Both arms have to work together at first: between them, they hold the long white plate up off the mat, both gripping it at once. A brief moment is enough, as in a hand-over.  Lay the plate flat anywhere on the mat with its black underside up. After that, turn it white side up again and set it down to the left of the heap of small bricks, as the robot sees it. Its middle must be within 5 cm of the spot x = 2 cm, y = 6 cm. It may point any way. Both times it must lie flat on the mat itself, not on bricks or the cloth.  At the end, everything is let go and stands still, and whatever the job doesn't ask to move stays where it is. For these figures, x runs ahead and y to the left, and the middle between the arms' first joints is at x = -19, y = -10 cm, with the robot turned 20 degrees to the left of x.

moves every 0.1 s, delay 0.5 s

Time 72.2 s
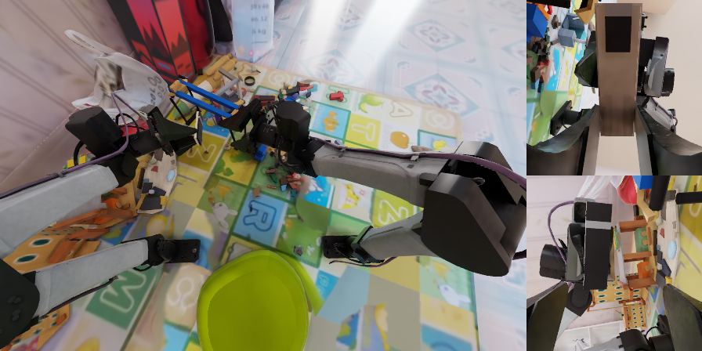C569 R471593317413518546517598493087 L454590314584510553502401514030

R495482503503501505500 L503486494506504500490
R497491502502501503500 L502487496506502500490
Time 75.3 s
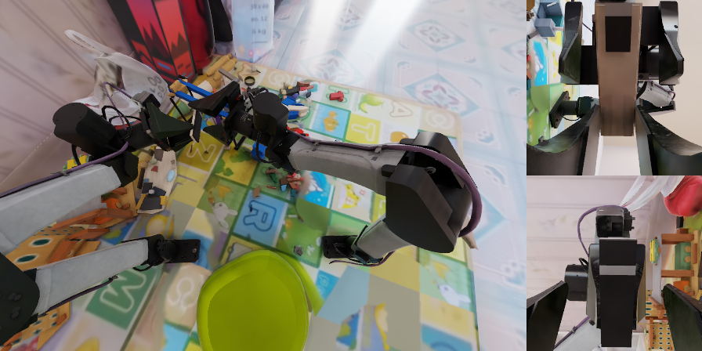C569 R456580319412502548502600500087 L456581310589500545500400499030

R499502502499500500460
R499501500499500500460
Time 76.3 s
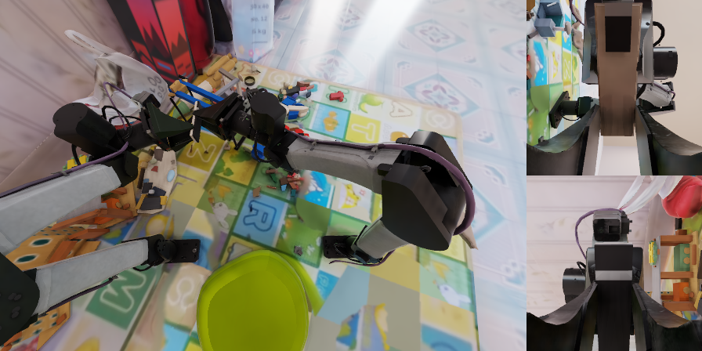C569 R456581320413503549502600499030 L456581310589500545500400500030

L499500500500500500540
L499500500500500500540
L498500499500500500540
L497500499500500500519
R504504499502498493490 L487500495500498500516
R507510498504497486490 L477500492500495500508
R512519494507494476490 L469501490499493499500
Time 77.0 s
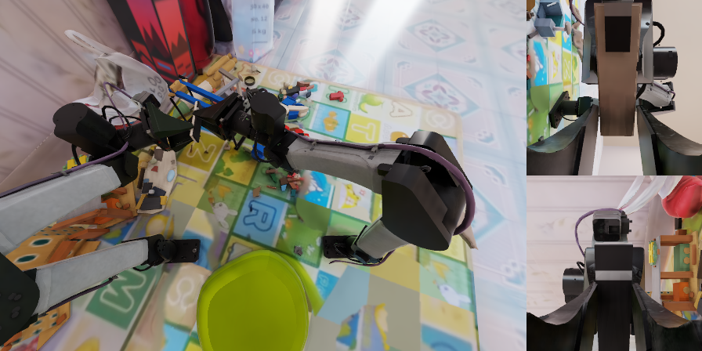C569 R456581320413503549502600499030 L456581310589500545500400500051

R517522490511492469490 L467501488499493499500
R521523484513490465490 L480500489
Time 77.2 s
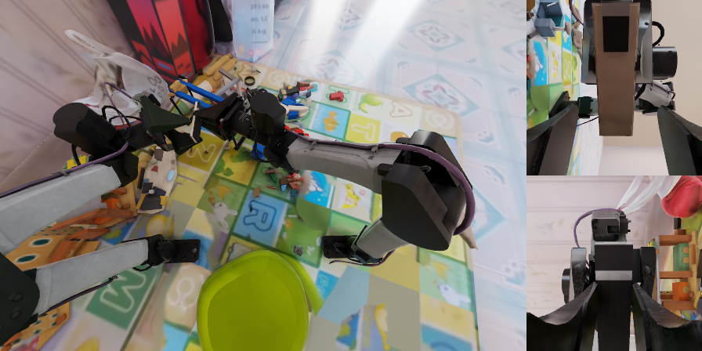C569 R456581320413503549503600498030 L456581310589500545500400500074

R525521480514489464490 L491499490
R525524477514488463490 L499498491
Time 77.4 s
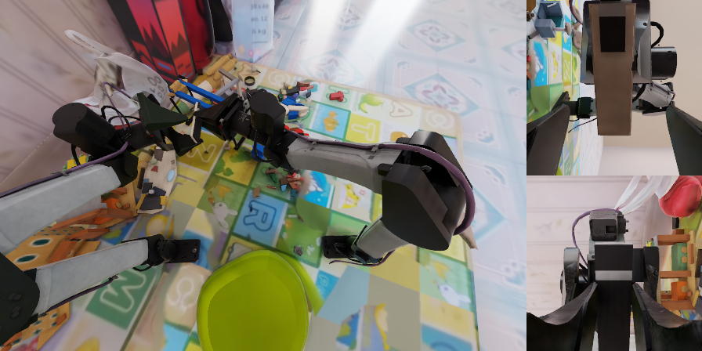C569 R455583320413506549505600497030 L454581311588500547500400500086

R525530475514488462490 L501499491
R523534473513488461490 L500499492
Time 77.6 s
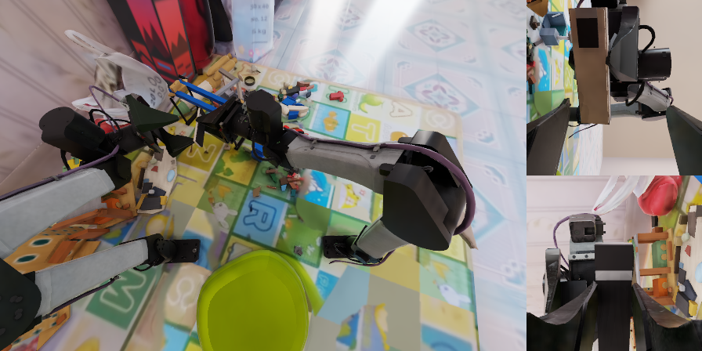C569 R456589320414517547518598498030 L449581310585500552500400500086

R523535472513488460490 L500499492
R523535475514489460490 L500498494
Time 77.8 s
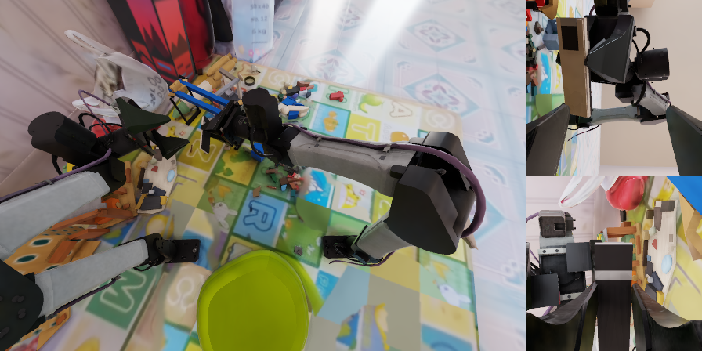C569 R458594318416530545535594503030 L445582310584500555499400501086

R524539479513490459490 L499498496
R525548481512491458490
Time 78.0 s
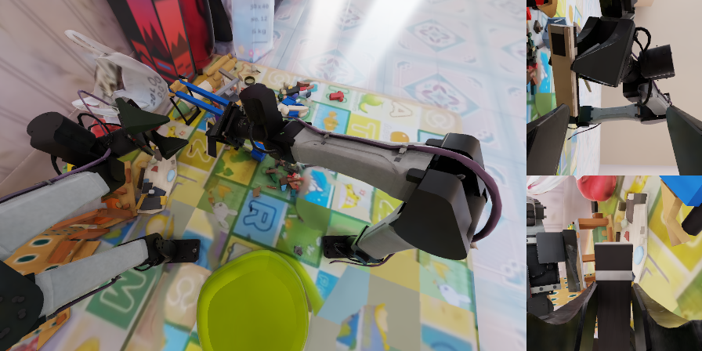C569 R460598316420542543550586510030 L445581310584500554499400501086

R526556483511491456490
R528559485510492457490
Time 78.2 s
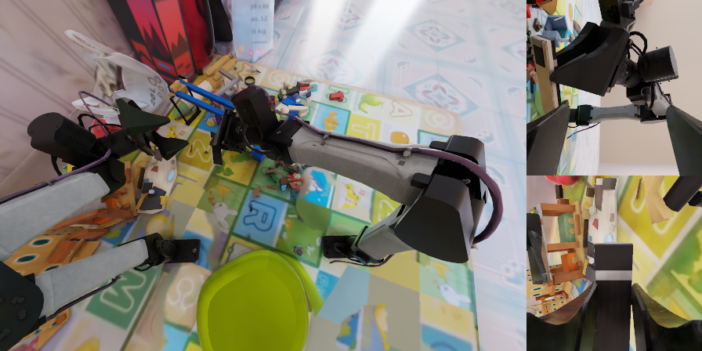C569 R462603312426554540564575517030 L445582309584500554499400501086

R528556488510492459490
R526550492509494466490
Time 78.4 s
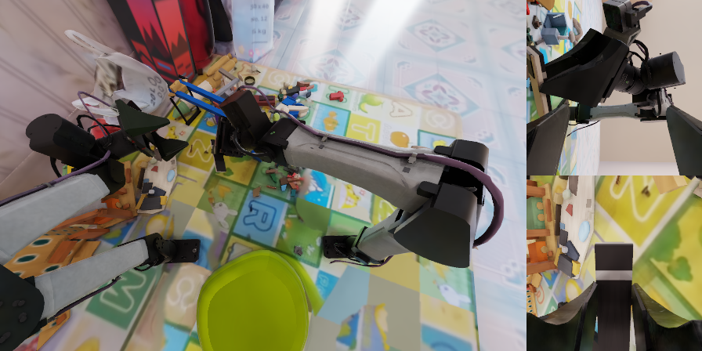C569 R463606307434563540574562526030 L445581308585499553499400501086

R524546496508495471490
R521539500505497479490
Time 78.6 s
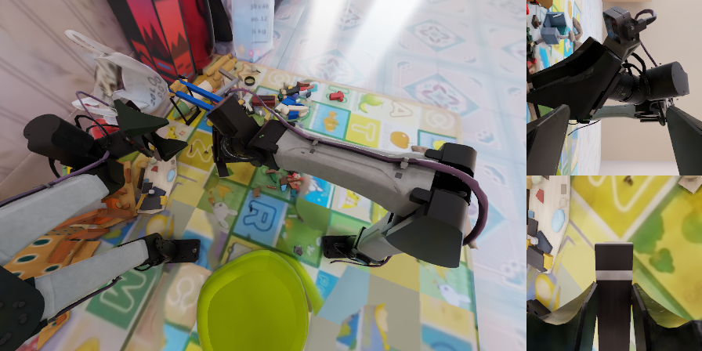C569 R463611304444572542583546532030 L445581308585499553499400500086

R517533503503498486490
R514524503502499491490
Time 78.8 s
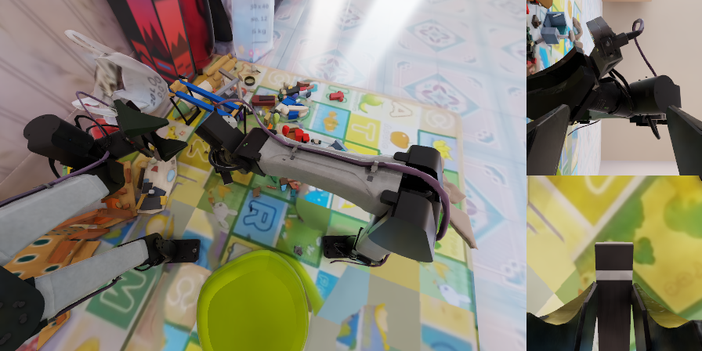C569 R464620301457579543588528538030 L445581308585499553499400500086

R512519502502498494490
R511518502502498495490
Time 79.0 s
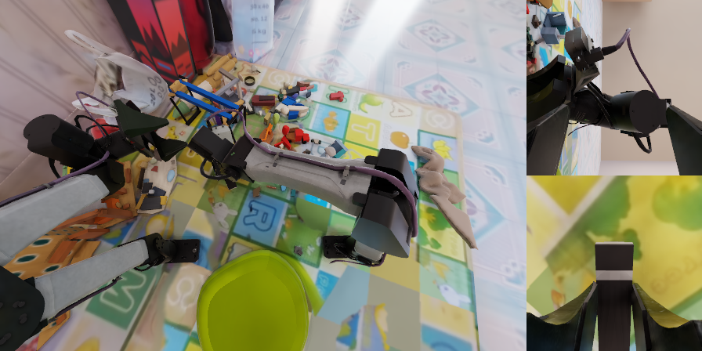C569 R466628299467583544590513542030 L445581308585499553499400500086

R511519501501498495490
R511518500501499495490
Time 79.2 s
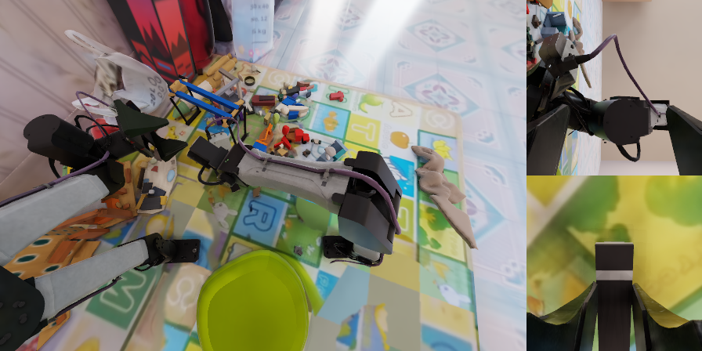C569 R468634298474585546590504543030 L445581308585499553499400500086

R511517500500499495490
R512516500500499495490
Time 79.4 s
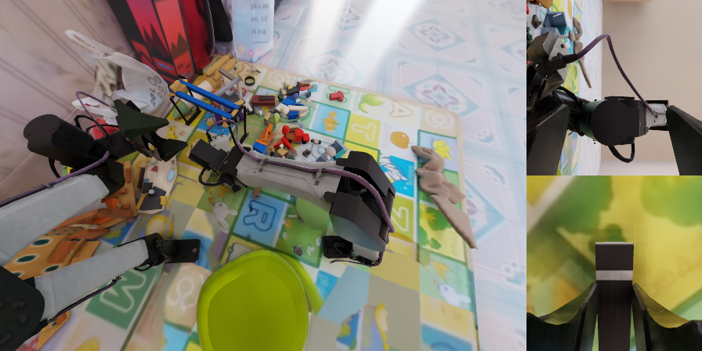C569 R468636299476585546590502543030 L445581308585499553499400500086

R512515499500499495490
R513515499500499495490
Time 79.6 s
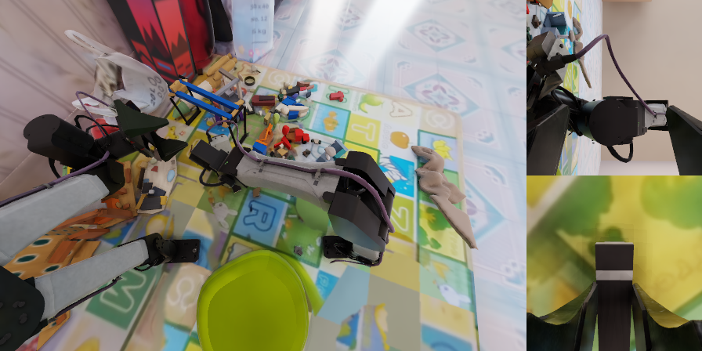C569 R468637299476585547590502543030 L445581308585499553499400500086

R513515499500499494490
R511511499500499495490
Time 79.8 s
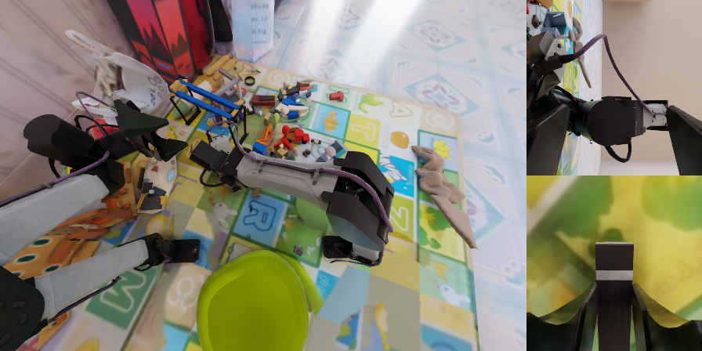C569 R468637299476585547590502543030 L445581308585499553499400500086

R506505501500499497490
R504502501500499498538
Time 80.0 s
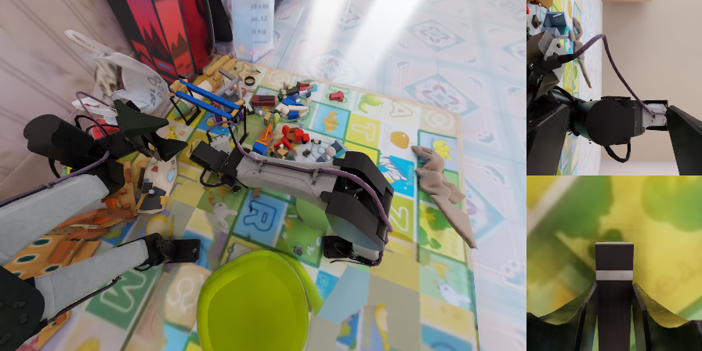C569 R468637299476585547590502543030 L445581308585499553499400500086

R503499501500500499538
R502498500500500499533
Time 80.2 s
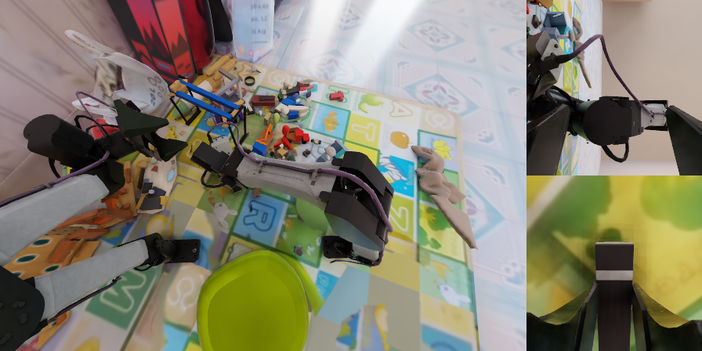C569 R469639299477585547590501543030 L445581308585499553499400500086

R501497500
R501488500
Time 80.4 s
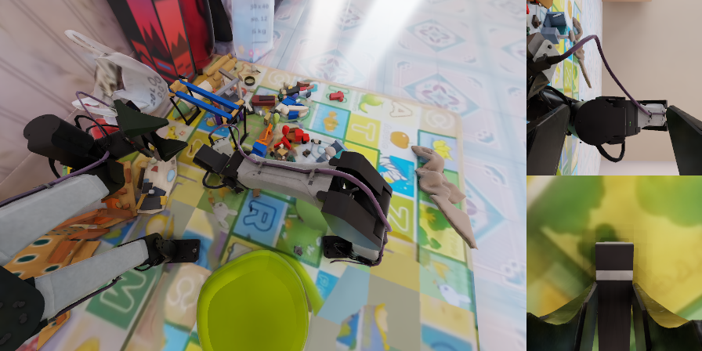C569 R470641299478586547590499544030 L445581308585499553499400500086

R501479499
R501470499
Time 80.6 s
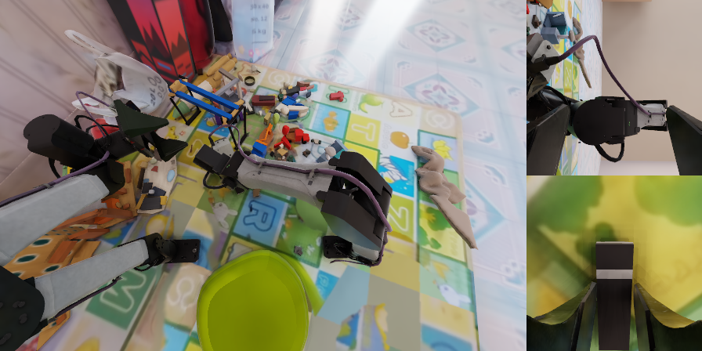C569 R470641299478586547590498544049 L445581308585499553499400500086

R499461500
R499465501
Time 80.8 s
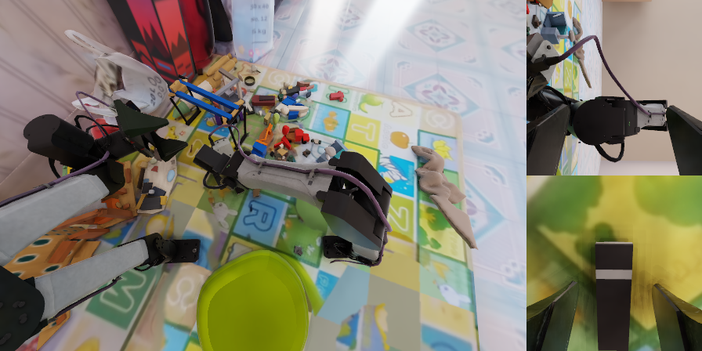C569 R470641299479586547590498544067 L445581308585499553499400500086

R500471500
R502476499
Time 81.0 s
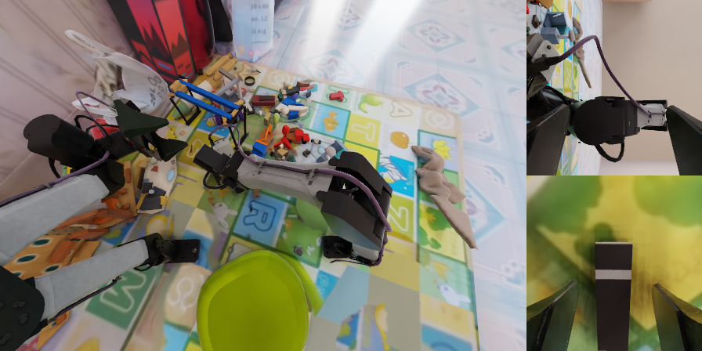C569 R471641299479586547590498545067 L445581308585499553499400500086

R500476500
R498475501501500503500
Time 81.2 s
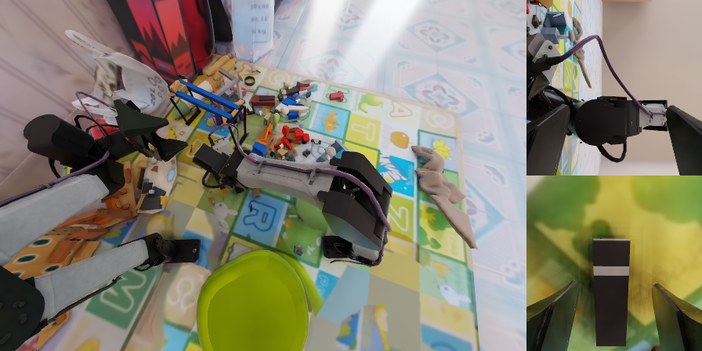C569 R471639299480586546589497545067 L445581308585499553499400500086

R498475501501500504500
R497476501501500504500
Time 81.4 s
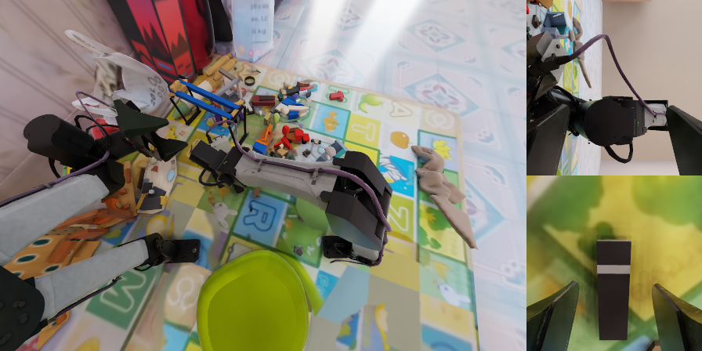C569 R470637299480586546589497545067 L445581308585499553499400500086

R497480501501500504500
R497488500
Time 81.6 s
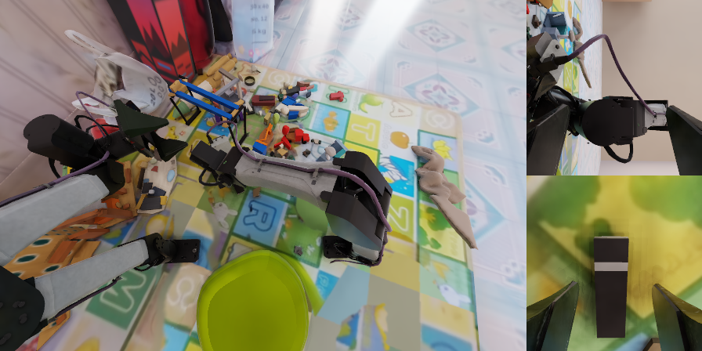C569 R471638299481587546589496545067 L445581308585499553499400500086

hold
R501505498
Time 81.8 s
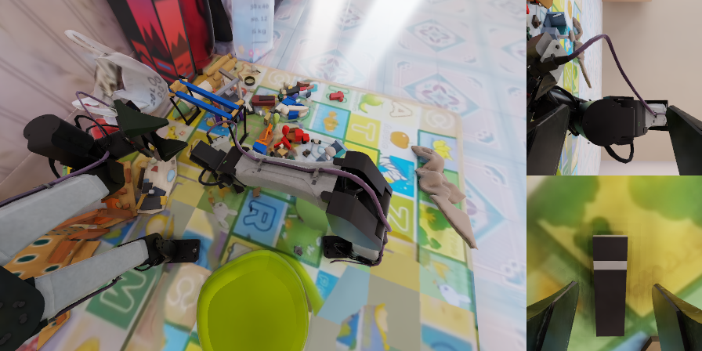C569 R471637298482587546589495545067 L445581308585499553499400500086

R500505499
R500505499
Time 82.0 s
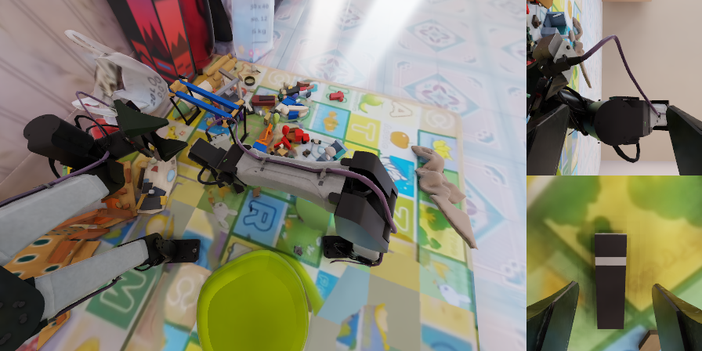C569 R471633299480586547589497545067 L445581308585499553499400500086

R500505499
R500505499
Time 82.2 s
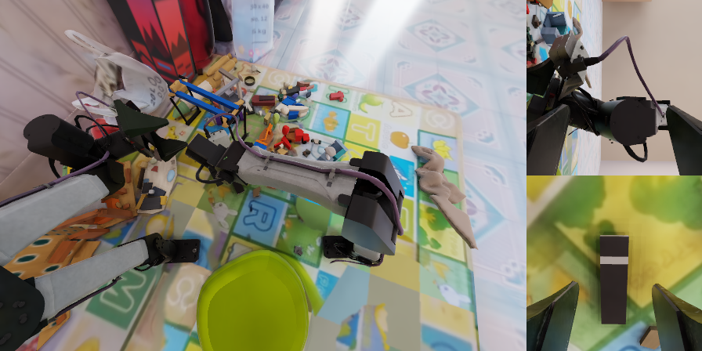C569 R470630299478585547590498545067 L445581308585499553499400500086

R500504499
R500504499
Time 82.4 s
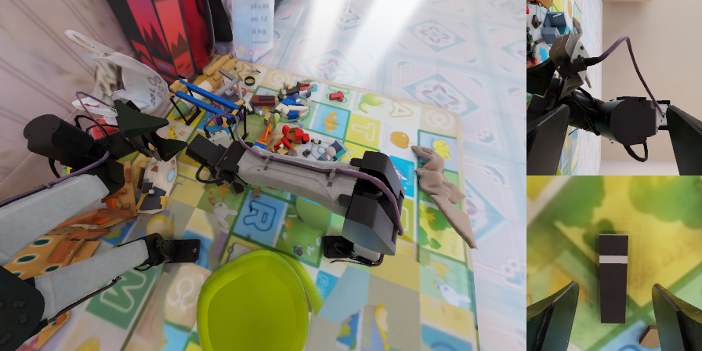C569 R470630299478585547590498545067 L445581308585499553499400500086

R500504499
R500504499
R500504499
R500504499
R500504500
R500504500
R500504500
R501504500
R500512500499500499500
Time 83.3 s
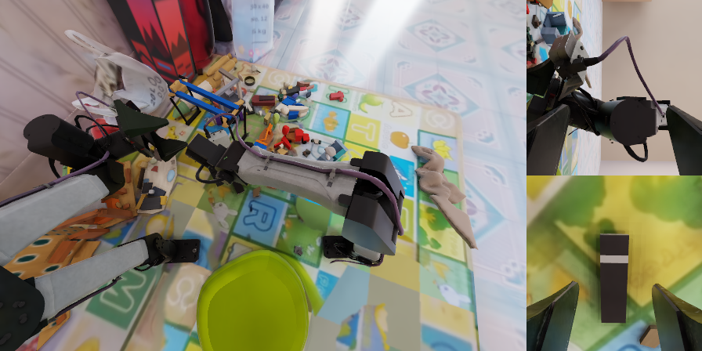C569 R470630299478586547589498545067 L445581308585499553499400500086

R500521499498501498500
R500529499498501498500
R500533499498501498500
R500527500
R498520501
R497513501
R497510502
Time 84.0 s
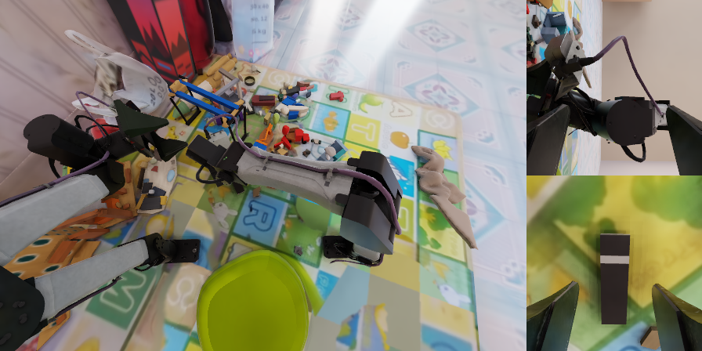C569 R470632299479586546589498545067 L445581308585499553499400500086

R498509501
R499508501
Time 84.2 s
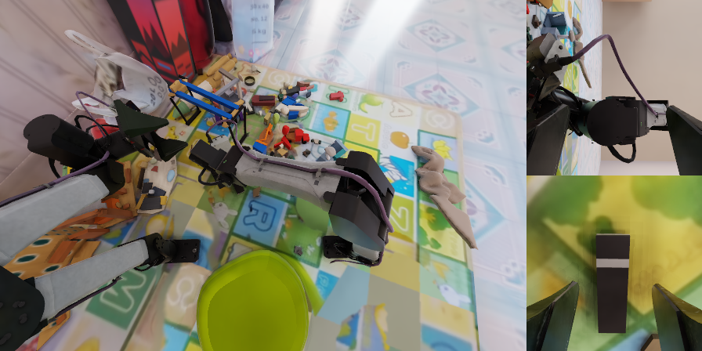C569 R471637298481587545589496545067 L445581308585499553499400500086

R500508500
R500507500
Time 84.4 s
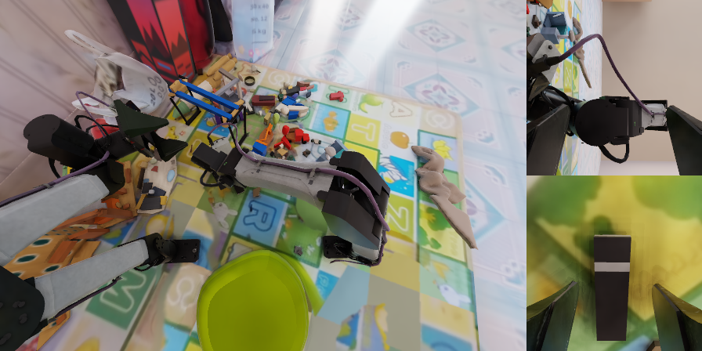C569 R471640298481588545589496545067 L445581308585499553499400500086

R500507500
R500506500
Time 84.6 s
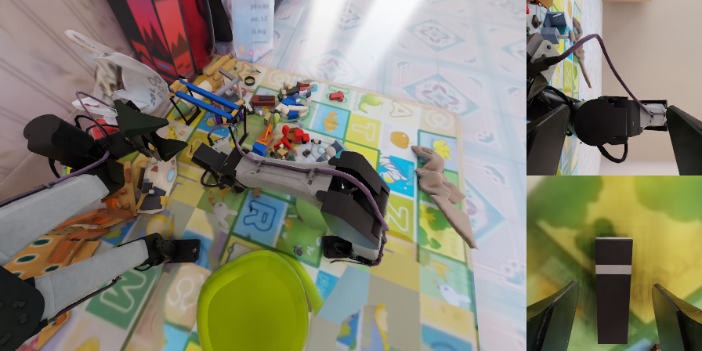C569 R471640298480587545589497545067 L445581308585499553499400500086

R500504500499501500460
R501503500499501500460
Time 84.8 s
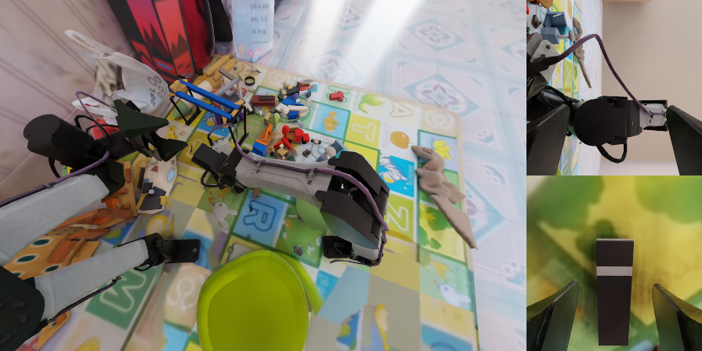C569 R470640298480587545589497545067 L445581308585499553499400500086

R502503500499501499460
R503503500499501498470
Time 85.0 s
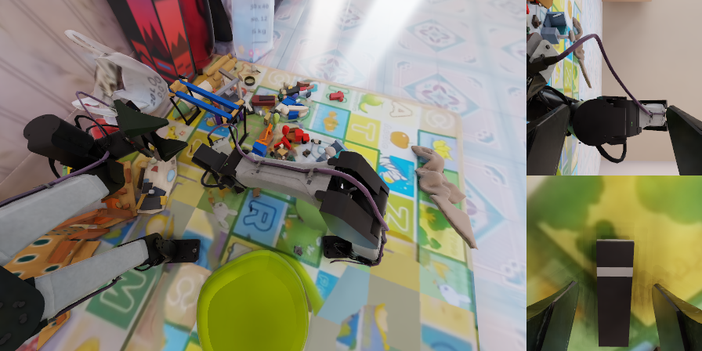C569 R470641298480587545589497545067 L445581308585499553499400500086

R503503500499500498471
R503503500499500498471
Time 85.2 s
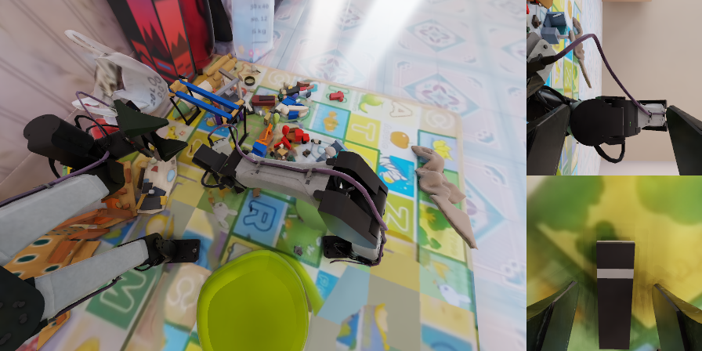C569 R470641298480587545589498545059 L445581308585499553499400500086

R503494500498501503490
R502485500497502507490
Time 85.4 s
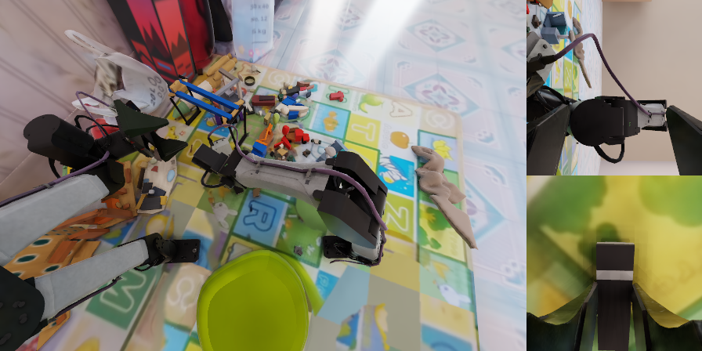C569 R470641298479587545590498544030 L445581308585499553499400500086

R502471502496504514490
R501458503495505521490
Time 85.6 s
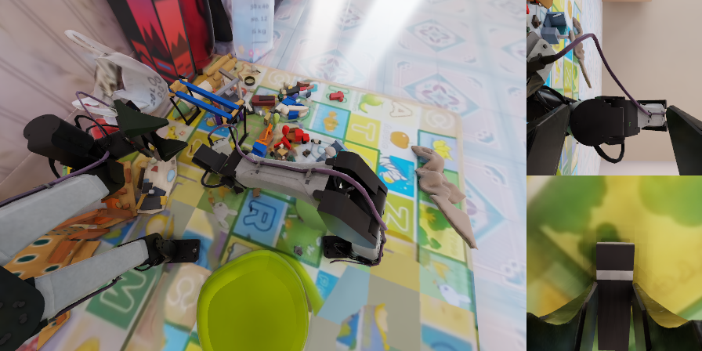C569 R470641298479587545590498544030 L445581308585499553499400500086

R498444506494506528490
R488431510495506535490
R478421514496507542490
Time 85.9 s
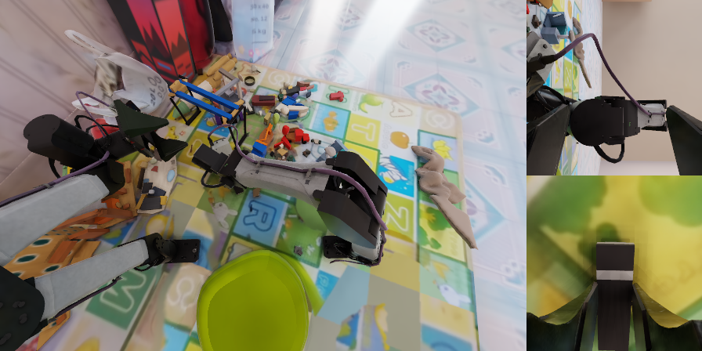C569 R470641298479587545590499544030 L445581308585499553499400500086

R474417516497506545490
R473418517497506545490
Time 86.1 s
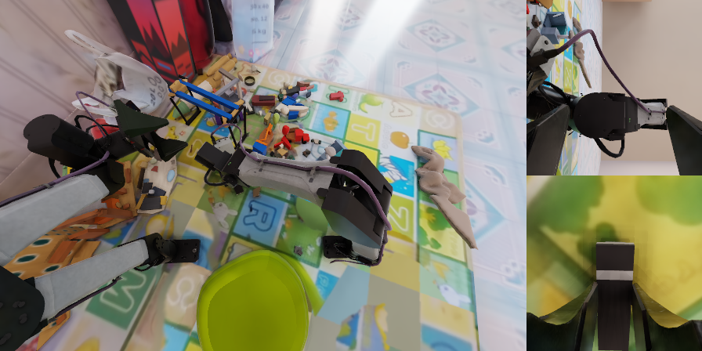C569 R471641299476587542591504542030 L445581308585499553499400500086

R473419518497506545490
R472418520498505546490
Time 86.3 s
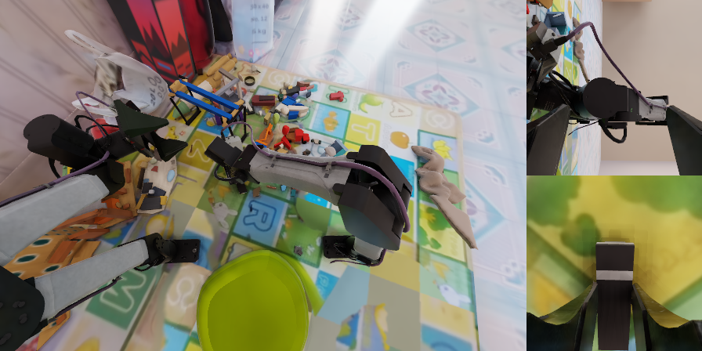C569 R475638299472588539592513536030 L445581308585499553499400500086

R473416520499505546490
R473412522500505547490
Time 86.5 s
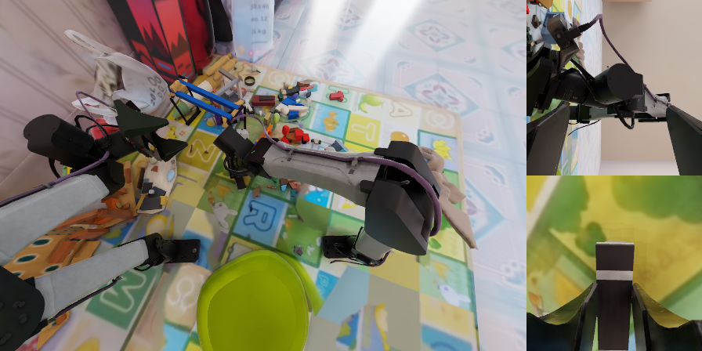C569 R474632302461584538591529530030 L445581308585499553499400500086

R473408522500505548490
R472405522501506548490
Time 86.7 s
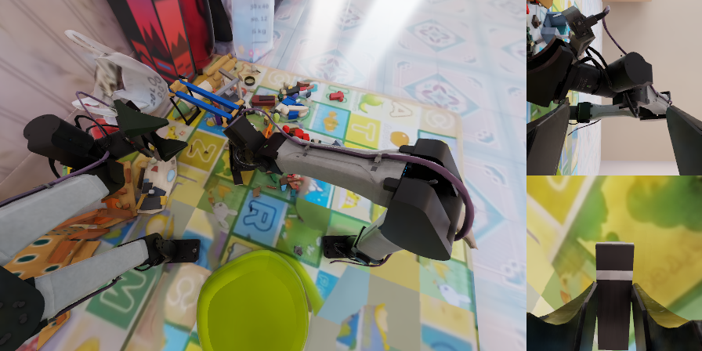C569 R473625305449577538586545523030 L445581308585499553499400500086

R473403521501506548490
R474409516502505546490
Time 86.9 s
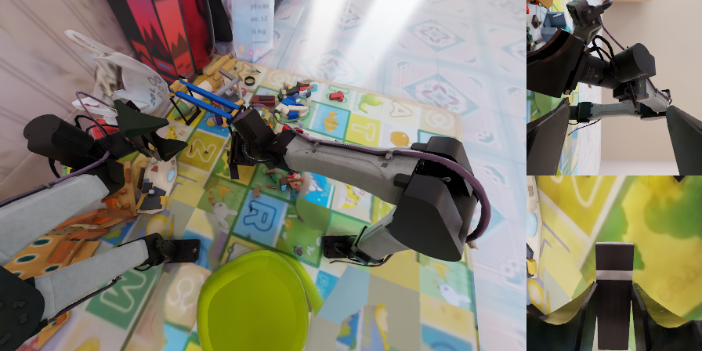C569 R471621308439570538579560516030 L445581308585499553499400500086

R476418513501505544490
R480433508501504539490
